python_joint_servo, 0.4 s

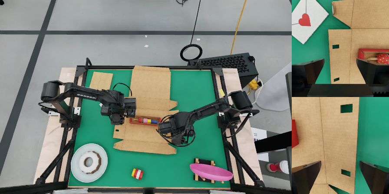R joints 13 109 68 -50 0 -72, -70 -143 30, 1 0 -100, -9 -100 0, 70. L joints 4 99 63 -54 -1 98, 21 167 61, 1 0 -100, -8 -100 0, 74. Camera -284 9 1012, 40 1 -91, 1 -100 -1
right.servo_j([0.223, 1.895, 1.188, -0.870, 0.001, -1.256])
right.gripper.move(0.070)
left.servo_j([0.069, 1.724, 1.108, -0.948, -0.013, 1.708])
left.gripper.move(0.074)

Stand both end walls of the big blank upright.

right.servo_j([0.219, 1.915, 1.169, -0.833, -0.006, -1.261])
right.gripper.move(0.071)
left.servo_j([0.073, 1.766, 1.050, -0.847, -0.012, 1.718])
